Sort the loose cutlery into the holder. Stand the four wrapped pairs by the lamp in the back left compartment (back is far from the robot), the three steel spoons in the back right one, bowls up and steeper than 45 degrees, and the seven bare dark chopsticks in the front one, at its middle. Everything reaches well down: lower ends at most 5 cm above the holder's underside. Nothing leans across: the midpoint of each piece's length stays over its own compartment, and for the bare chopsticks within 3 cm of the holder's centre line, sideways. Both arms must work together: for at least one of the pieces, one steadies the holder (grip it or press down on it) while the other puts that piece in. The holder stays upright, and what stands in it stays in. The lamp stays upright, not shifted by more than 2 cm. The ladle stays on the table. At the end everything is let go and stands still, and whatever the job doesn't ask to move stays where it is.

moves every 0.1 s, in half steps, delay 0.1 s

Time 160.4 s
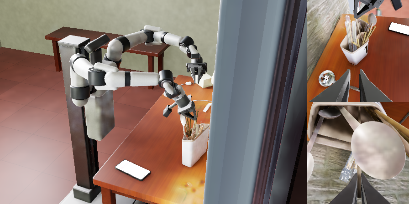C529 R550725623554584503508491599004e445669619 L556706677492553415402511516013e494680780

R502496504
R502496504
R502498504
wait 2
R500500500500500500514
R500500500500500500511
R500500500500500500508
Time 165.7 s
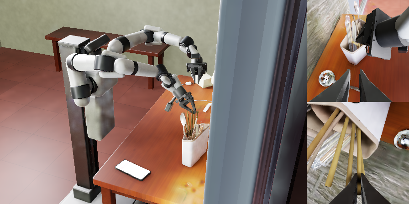C529 R552729645560564452531536588004e449660633 L556706678492553415402511516013e494680780

R485468505507498490497
R483476497511498491497
R484486488513498490497
R485488487513498490497
R481494487514498492497
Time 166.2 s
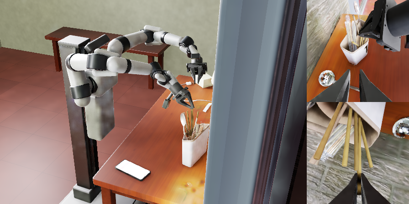C529 R549723645566563458532527591004e442658630 L556706678492553415402511516013e494680780

R482494484512498492497
R485496485512498492497
R487496486512498492497
R485500487512500492497
R485502485512500492497
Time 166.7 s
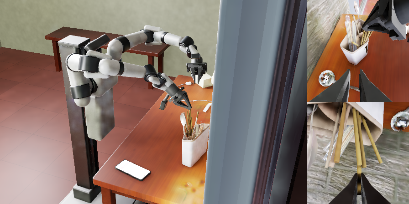C529 R546721641571562465533514593004e434658625 L556706678492553415402511516013e494680780

R486502489511498495497
R486502489511498495497
R490504492509500496497
R490506493508500499497
R493504499
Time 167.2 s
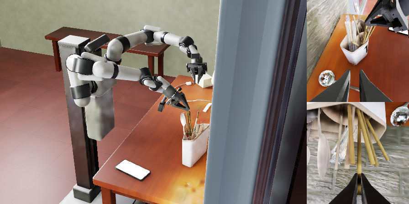C529 R544721637574561470534505594004e429658622 L556706678492553415402511516013e494680780

R495504502
R496504506
R497504508
R497504508
R497504503
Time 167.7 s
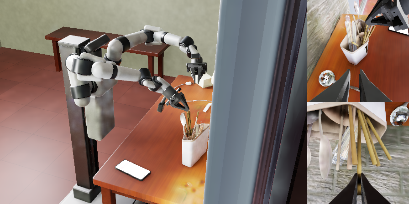C529 R543721637574561471534503594004e428659622 L556706678492553415402511516013e494680780

hold
R499502503
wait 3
R499502503500500500514
R498502501500500500511
R500500500500500500508
R503496497
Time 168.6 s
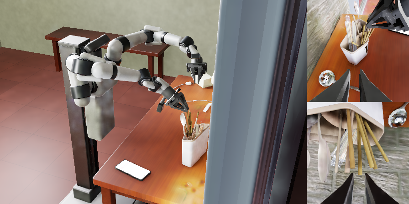C529 R543722638574562472533503594015e428659622 L556706678492553415402511516013e494680780

R503496497
R501496497
R496482502
R491468504498500501500
R503472512485502515500
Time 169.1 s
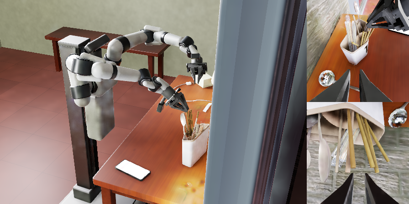C529 R542721638573562472533503594015e429659623 L556706678492553415402511516013e494680780

R520482524472502530500
R534496533464500538500
R535504539464500542500
R538520544469500538506
R542532554473498532506
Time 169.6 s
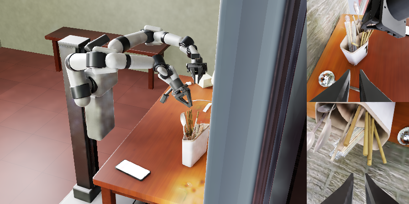C529 R548718642553571454530535589016e443656633 L555706677492553415402511516013e494680780

R528544547485498520500
R516542536496498506500
R506520513
R502506499
hold
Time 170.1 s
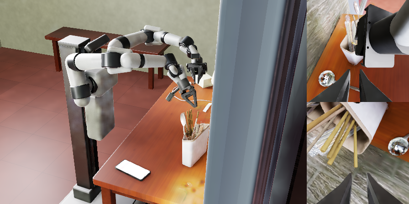C529 R553725651546573449524545586020e456660641 L556706677492553415402511516013e494680780

hold
R500500496
R500500496
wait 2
R501508493
R505516487
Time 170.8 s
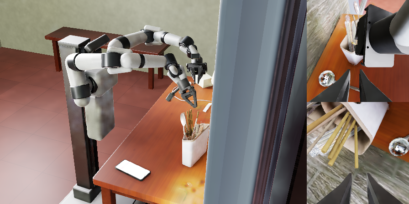C529 R553725651546572448524546586020e457660641 L556706677492553415402511516013e494680780

R508530479
R512536473
R509532476
R508524483
R506510493500500500480
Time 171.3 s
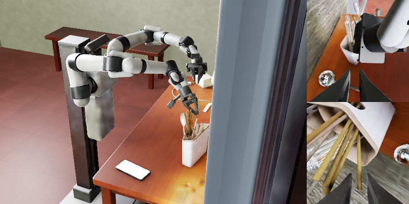C529 R555732645545572447525547585020e458664639 L556706677492553415402511516013e494680780

R505502496500500500480
R503498501500500500494
hold
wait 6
R503484503504500498496
R504468505505500498496
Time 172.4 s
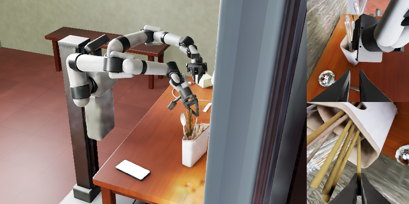C529 R556733644545572447525547585005e458664639 L556706677492553415402511516013e494680780

R505446506509498496496
R506430508511498495496
R503422492516500493496
R496424482520500491496
R486430465524498489496
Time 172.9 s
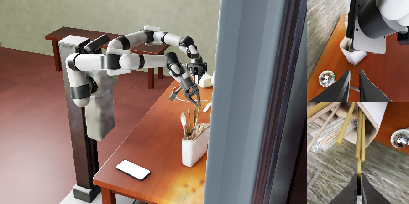C529 R557719646549575456525536590005e455660638 L556706677492553415402511516013e494680780

R481430458526498489496
R473442444526496489496
R469452441527496488496
R464468435525496491496
R465474432523494492496
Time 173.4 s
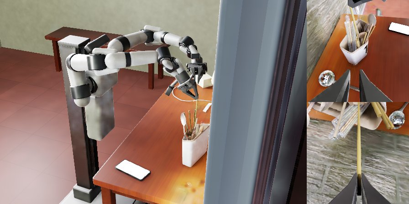C529 R552704635558578476525511596005e442657629 L556706677492553415402511516013e494680780

R469504441516494497496
R474526446511496500496
R487550475506496504496
R498562496503498507496
R505570506502498510496
